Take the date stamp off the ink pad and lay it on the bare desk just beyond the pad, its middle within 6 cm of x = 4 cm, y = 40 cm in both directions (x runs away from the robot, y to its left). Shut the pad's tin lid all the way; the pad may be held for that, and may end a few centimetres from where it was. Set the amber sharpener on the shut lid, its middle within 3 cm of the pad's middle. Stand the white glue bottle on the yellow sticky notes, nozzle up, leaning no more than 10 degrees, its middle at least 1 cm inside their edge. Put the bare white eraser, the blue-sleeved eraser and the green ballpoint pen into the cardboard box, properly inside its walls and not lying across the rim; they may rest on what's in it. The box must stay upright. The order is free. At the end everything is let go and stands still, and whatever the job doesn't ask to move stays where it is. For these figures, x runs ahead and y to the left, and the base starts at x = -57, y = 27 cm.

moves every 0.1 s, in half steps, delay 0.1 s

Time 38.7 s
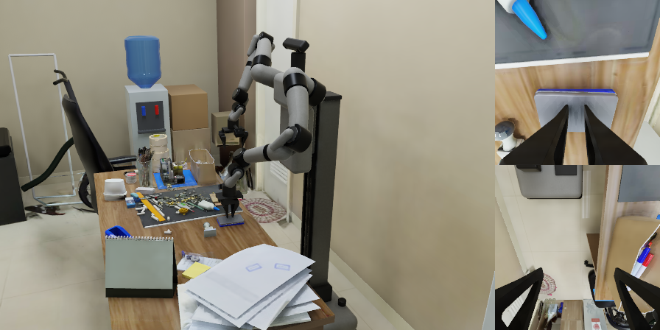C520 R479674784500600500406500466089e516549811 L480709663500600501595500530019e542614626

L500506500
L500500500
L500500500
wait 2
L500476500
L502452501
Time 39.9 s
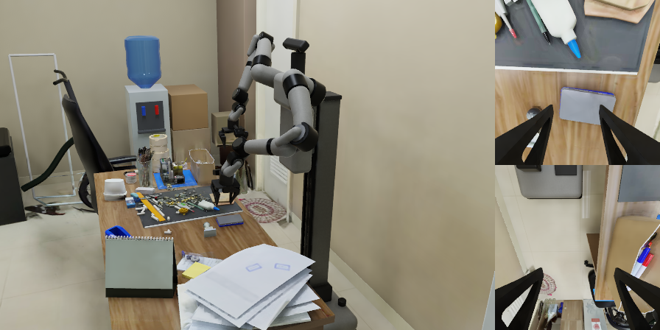C520 R479674784500600500406500466089e516549811 L472695668481597518588508546057e550614624

L497504544542468524500
L493502544542468524500
L493502544542468524500
L489504543542468524500
L488508540542468524500e544540526
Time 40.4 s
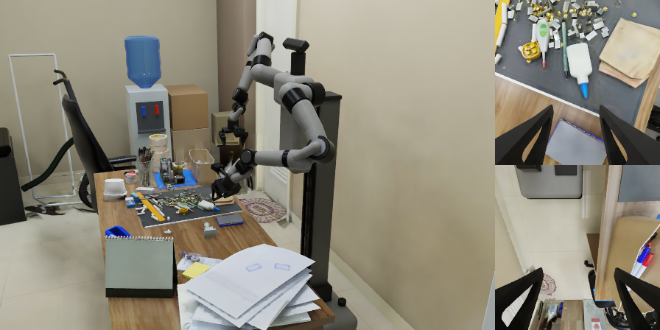C520 R479674784500600500406500466089e516549811 L467694676453579540571507570057e563625626

L478518543529478515500e514544533
L469528544514488507500
L464520540507496505500
L470516530
L484510514
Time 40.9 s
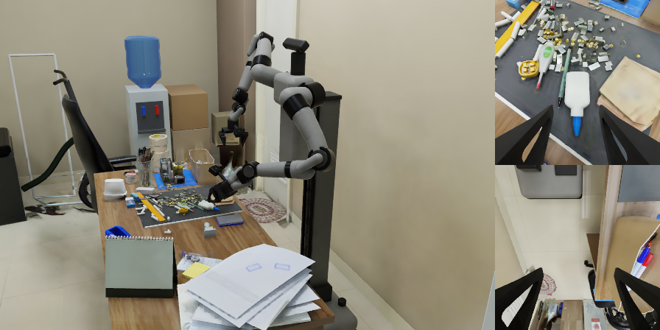C520 R479674784500600500406500466089e516549811 L460700686439565545560500580057e565636634

L494500504
L497494501
L499494502
L499496502
hold
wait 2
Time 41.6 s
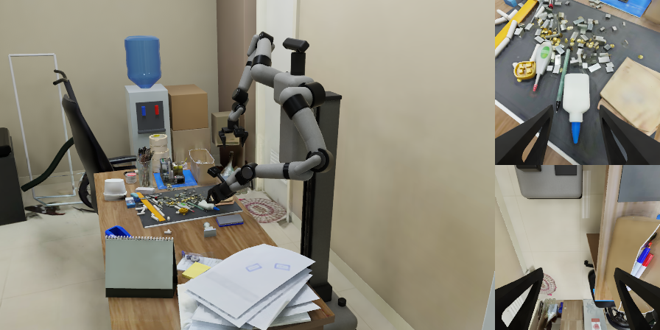C520 R479674784500600500406500466089e516549811 L459700687439565545560500580057e564638636

hold
L504510499491500507500
L509522499484500514500
L503524503491498507500
L500526506
L487514508
L486514510
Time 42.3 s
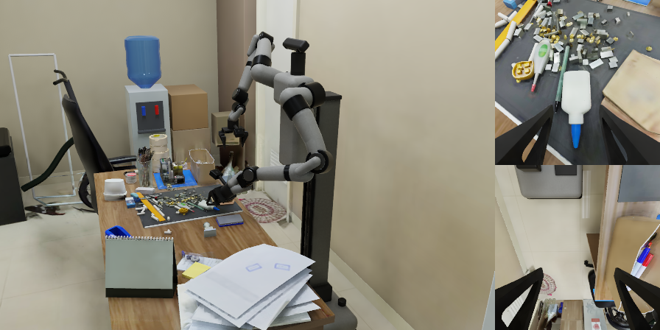C520 R479674784500600500406500466089e516549811 L459705687436565541560509580057e564640638

L488514510
L488510509
L489506507
L491506507
L491508507
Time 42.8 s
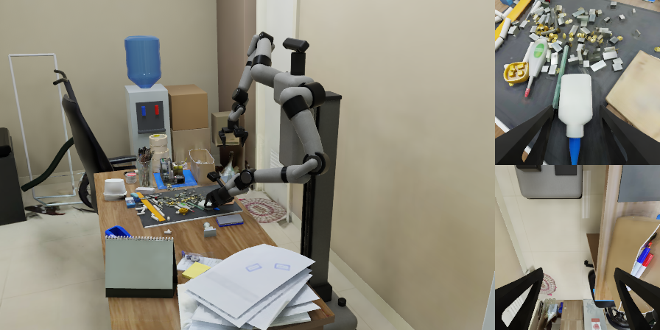C520 R479674784500600500406500466089e516549811 L456708689436565541560509580057e562642641

L490508505
L492504504
L497500503
L499498502500500500460
L501500498500500500460
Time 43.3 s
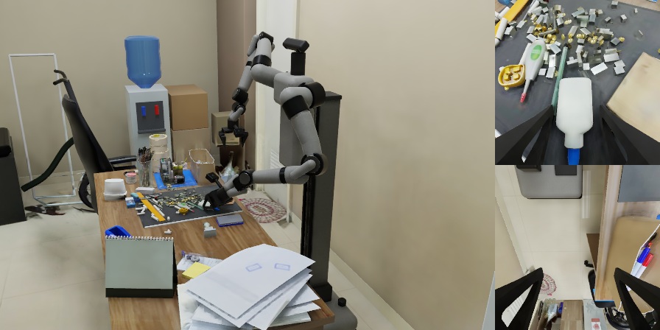C520 R479674784500600500406500466089e516549811 L455709690436565541560509580050e560643642

L501500498500500500460
L501500498500500500460
L501498498500500500460
L501500498500500500460
hold
hold
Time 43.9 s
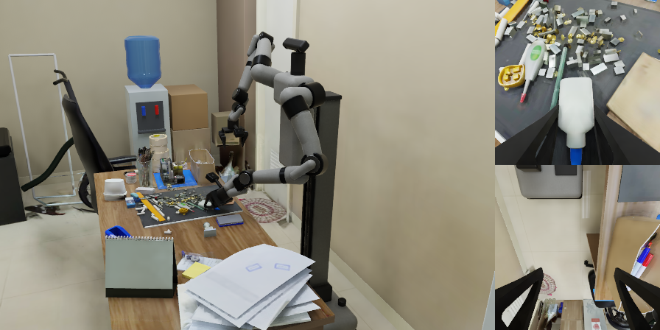C520 R479674784500600500406500466089e516549811 L455709691436565541560509580041e560643642

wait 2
L500472500
L500446500
L498420476491504497490
L501414451481508493490
L504430408466518488490
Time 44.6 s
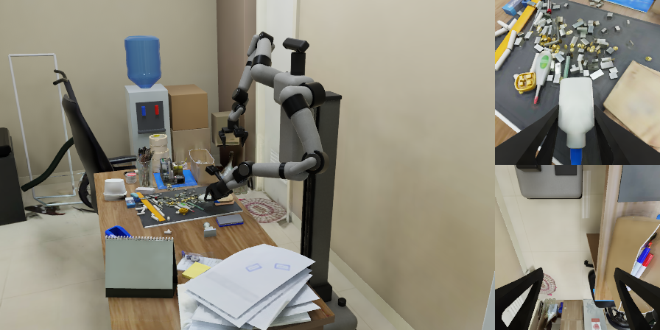C520 R479674784500600500406500466089e516549811 L455699688438568540562511578041e560637637

L507450381456526482490
L505458362448528479490
L502454365447528481490
L501460362449526482490
L504468359449524482490
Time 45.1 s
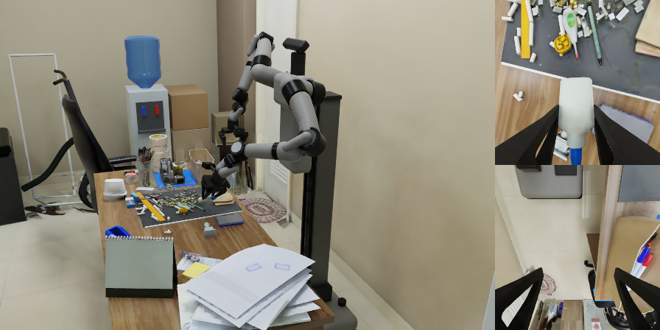C520 R479674784500600500406500466089e516549811 L458688659460589521581524553041e553614622

L504476359451524482490
L502480365457524484490
L503486363457522484490
L505492363457522483490
L505494368459522483490
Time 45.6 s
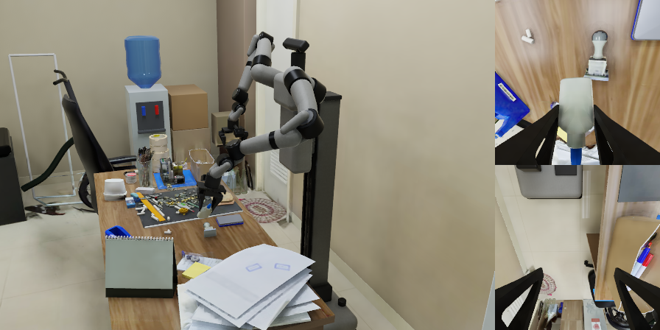C520 R479674784500600500406500466089e516549811 L460685623477597488594525523041e550598618

L504492370459522483490
L503494374459524483490
L502494375459524483490
L502496375459524483490
L504496378461522484490
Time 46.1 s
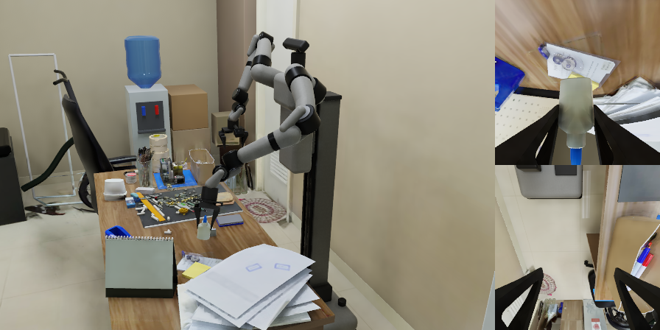C520 R479674784500600500406500466089e516549811 L462685588487588455599512495041e547596619

L498516406471518487490
L491532431477516492490
L490544475491510497490
L496554505
L496532511
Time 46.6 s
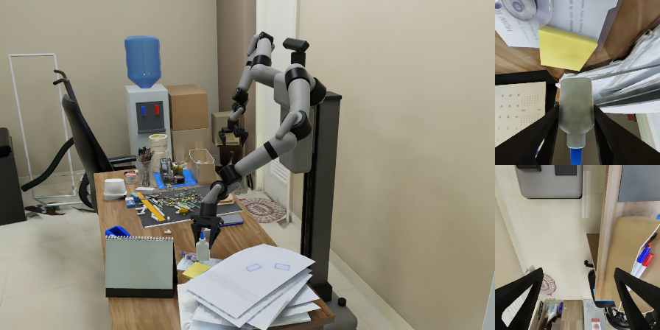C520 R479674784500600500406500466089e516549811 L463691567490578438598499482041e541601621

L494508506
L494498504
L493496502
L495498502
L494496504
L497498503
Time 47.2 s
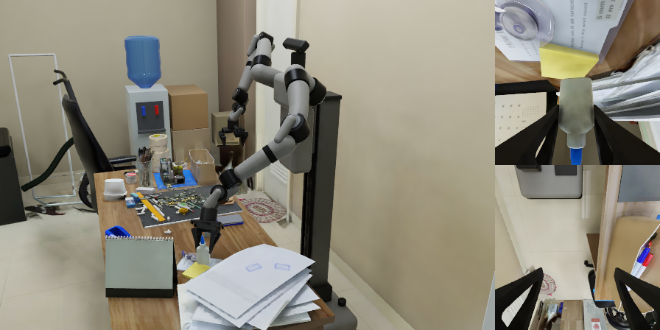C520 R479674784500600500406500466089e516549811 L463694569489579439598499482041e539603622

hold
hold
hold
L495502496
L491506495
L494506498
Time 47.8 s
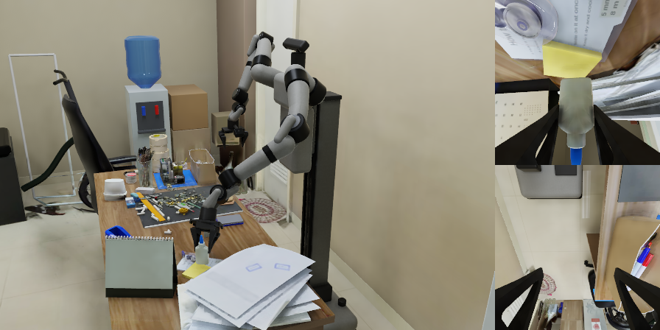C520 R479674784500600500406500466089e516549811 L462694568488578439598500481041e539604622

L494512506
L493512502
L496510501
L495510502
L491512501
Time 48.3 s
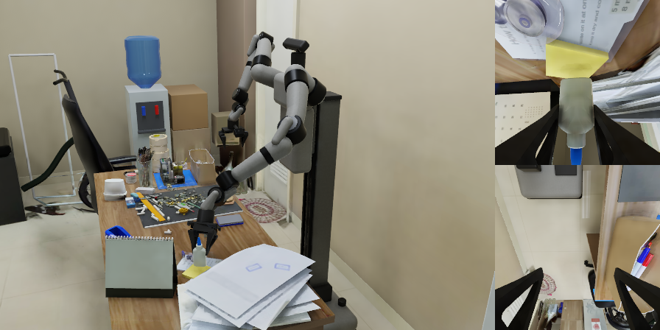C520 R479674784500600500406500466089e516549811 L460695567488578439598500481041e537606624

L495512502
L498512506
L501514504
L503512503
L502510505
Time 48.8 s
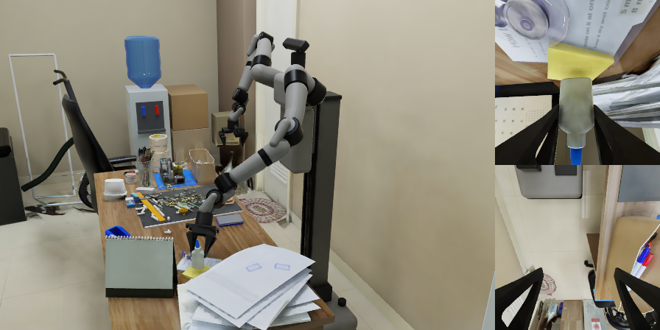C520 R479674784500600500406500466089e516549811 L459697567488578439598500481041e535607625

L501508504
L501508503
L501508503
L501508503
L501506504
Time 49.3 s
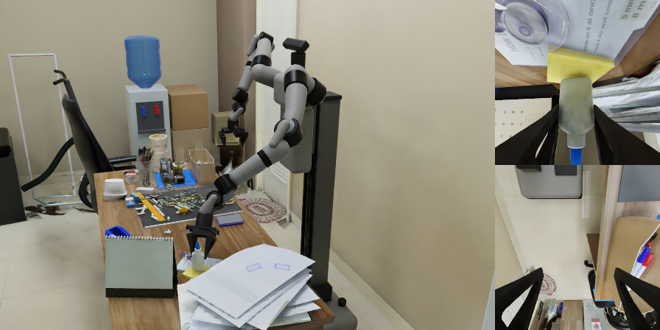C520 R479674784500600500406500466089e516549811 L459698567488578439598500481041e534608626

L502508505
L503508503
L501508503
L501506503
L501506504
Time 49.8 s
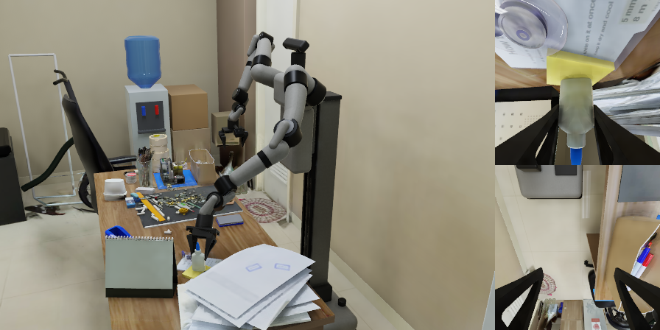C520 R479674784500600500406500466089e516549811 L459699567488578439598500481041e534609626

L501508504
L503508503
L503508503
L503508503
L501508504
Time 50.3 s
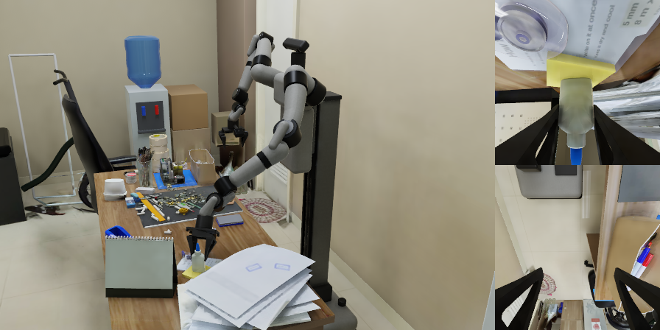C520 R479674784500600500406500466089e516549811 L459700567488578439598500481041e533609626

L502510505
L502508505500500500534
L504508506500500500534
L504510506503500499530
L502506505503500499510
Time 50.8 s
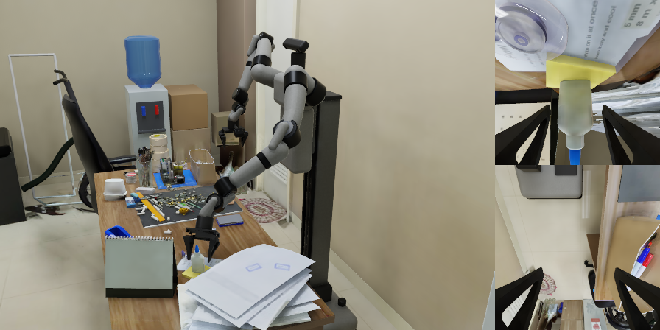C520 R479674784500600500406500466089e516549811 L459701567488578439598500481068e533610627

L501502504
hold
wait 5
R494500475500500500460 L503476516
R488500451500500500460 L507456534
R474500412497498501460 L513430541
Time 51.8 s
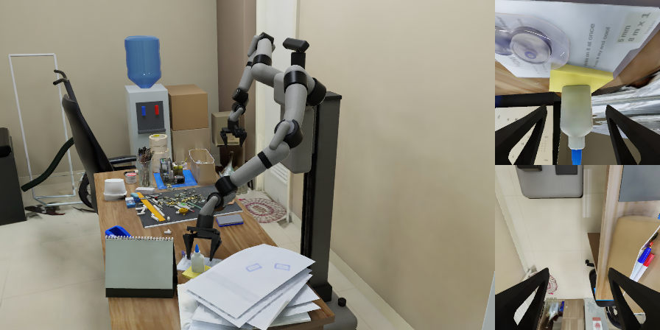C520 R479674782501600501406501467064e515551812 L460701572488579440598500480073e536608625

R468500395497498503468 L516408533
R466502371495496502484 L539412529511492504517
R465502362 L563426527530486505517
R465506356 L597438509545478504509
R465510356 L612446502554476502500
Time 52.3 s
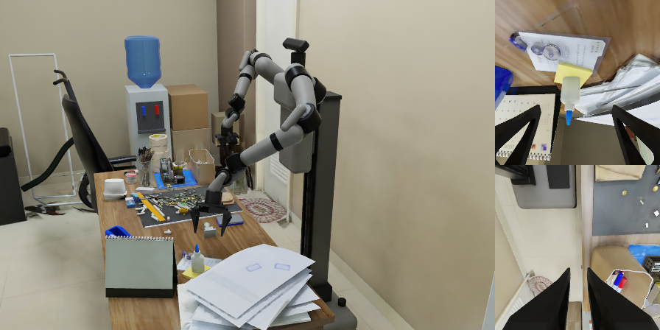C520 R472675755501600501405501468021e503572814 L469685585489588455599505486089e550592618

R464520362496492499500e402592425 L615448499556476505500
R462524363498484499500e408570406 L610448501555478507500
R449520365499474504500 L608450507557478506500
R447526364497468503500 L609452505557476506500
R452538372496466499500 L615458505558474504500
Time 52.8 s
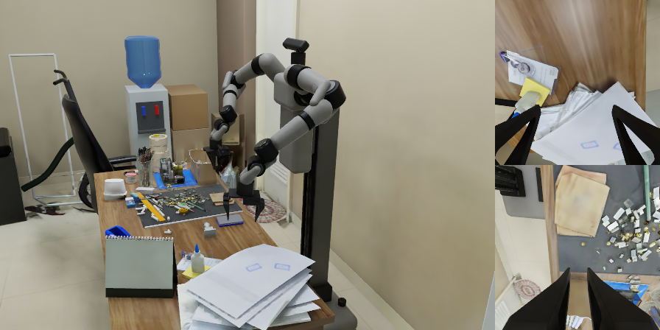C520 R461682724500600501410501456021e482594796 L497674589490599506599509509089e567574617

R453540375498466499500 L616460510558476504500
R450538378497468501500 L603464509552480502500
R453538377497468501500 L593470508547482500500
R466548405497474501500 L566482507532486499500
R486562431499482497500 L549490507522490499500
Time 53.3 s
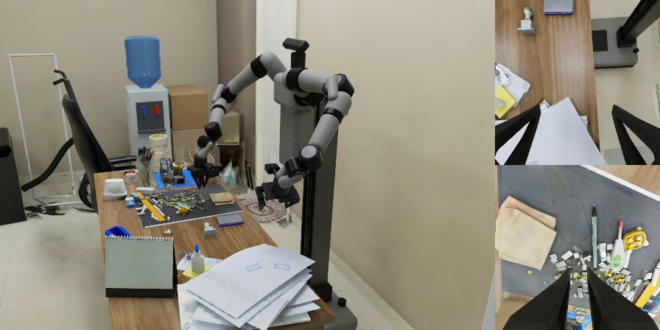C520 R446694693499600500427499431021e473606772 L523664592481585550595502532089e573570619

R502560465499492497500 L521492506510496502500
R503548486 L510496497
R502522490
R500506494
R498496493
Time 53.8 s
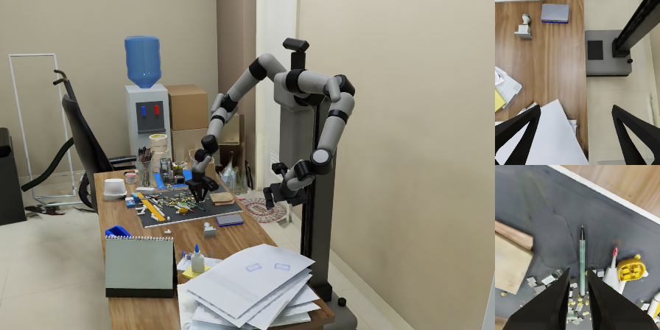C520 R447704690501600500429501429021e474612764 L526664593480582553594501533089e574570619

R498496493
R498496493
R498496493
R499496496
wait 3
R498504499
R496510499
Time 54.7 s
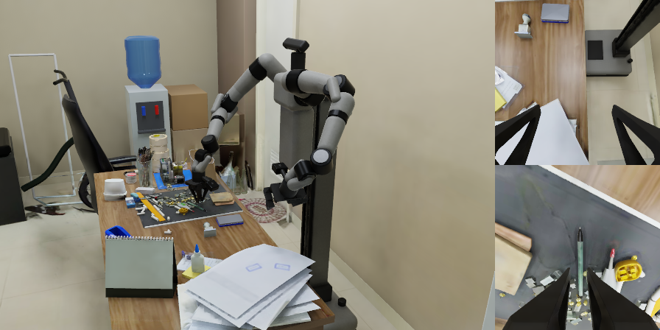C520 R446704689500600500430500429021e474613763 L526664593480582553594501533089e574570619

R498510499
R502512501501498498500
R500514500
R497512501
R500512500
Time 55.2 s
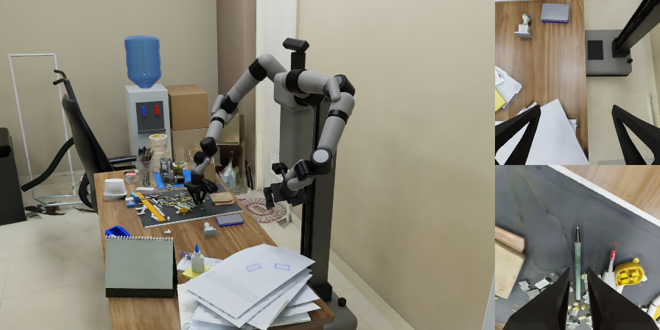C520 R445707689500600500431500428021e474614762 L526664593480582553594501533089e574570619

R501512498
R500512500
R502512501
R502514501
R503512499
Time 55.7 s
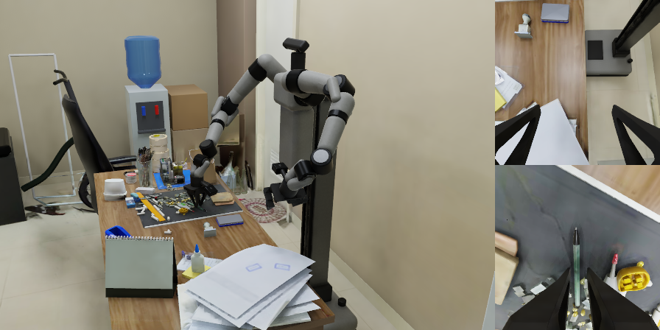C520 R445710689500600500431500428021e475615761 L526664593480582553594501533089e574570619

R503508499
R503504499
R503504499
R502504501
R502506501
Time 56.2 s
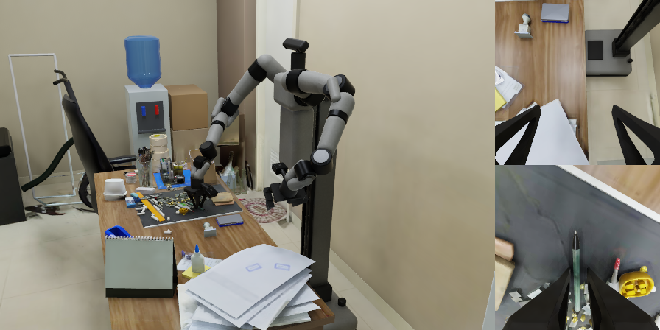C520 R445712688500600500431500428021e475616760 L526664593480582553594501534089e574570619

R500506500
R502508501
R500500500
R500500500
hold
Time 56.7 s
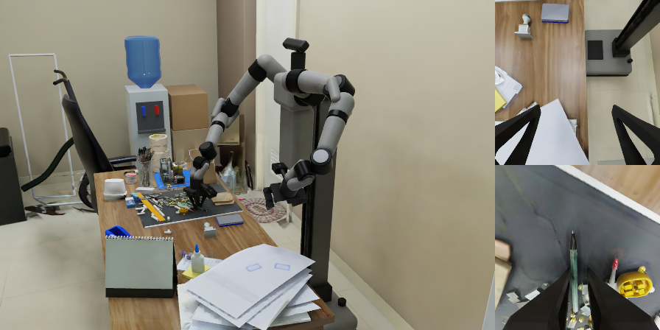C520 R444712688500600499431500428021e475617760 L526664593480582553594501533089e574570619

hold
hold
R501498503
R501498503500500500479
R502498501500500500479
R502498501500500500492
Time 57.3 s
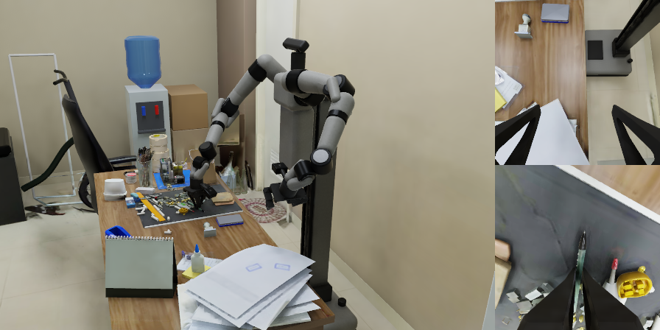C520 R444712688500600500430500428008e475617760 L526664593480582553594501533089e574570619

R498498499499500502494
R498498499499500502494
R498498499499500502494
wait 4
R498472499
R498448499
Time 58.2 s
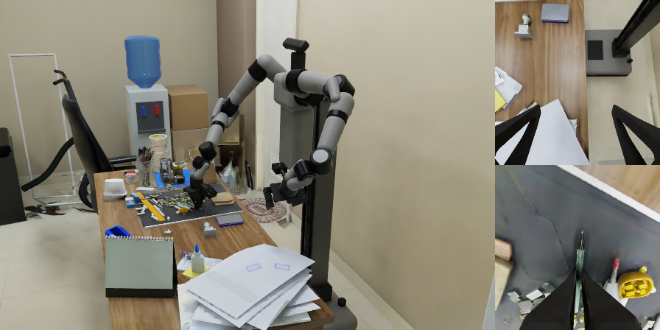C520 R445712688501600500431501428006e475616761 L526664593480582553594501533089e574570619

R495412507
R491394526499504502500
R485410577502518501500
R485430614502528501500
R483446634504532501499
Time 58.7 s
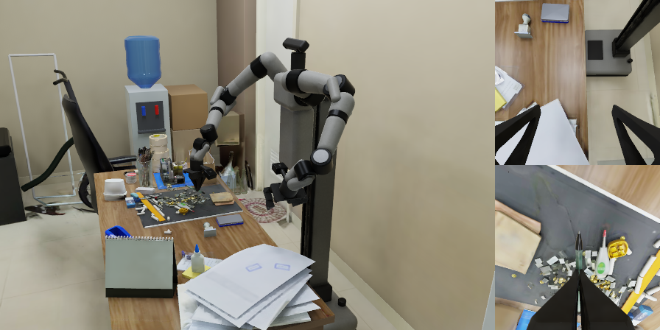C520 R444691694500600497427498432000e473604772 L526664593480582553594501533089e574570619

R481450636504532501499
R482448632502532501500
R483446630499532502495
R486450633502530501495
R488452634502530501495
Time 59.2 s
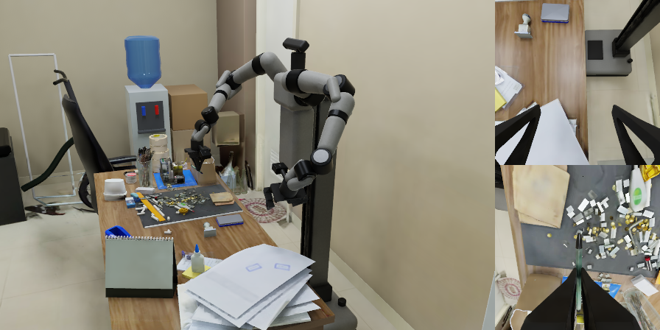C520 R442680726500600498412500453006e480590795 L526664593480582553594501533089e574570619

R488458632502526501495
R492466633502520501495
R498478635502510501495
R500484636
R503498633
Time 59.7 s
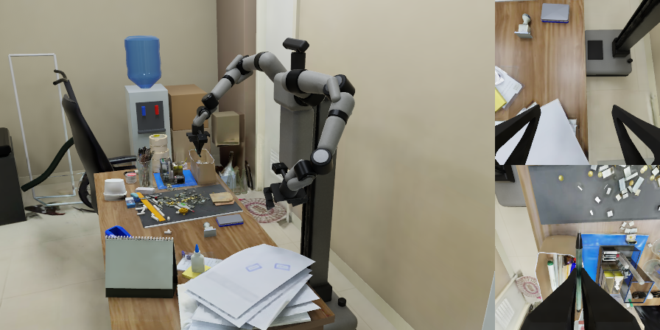C520 R439672761499600499406499467006e494575810 L526664593480582553594501533089e574570619

R504510635
R504540595
R504564553
R507564509
R507548492
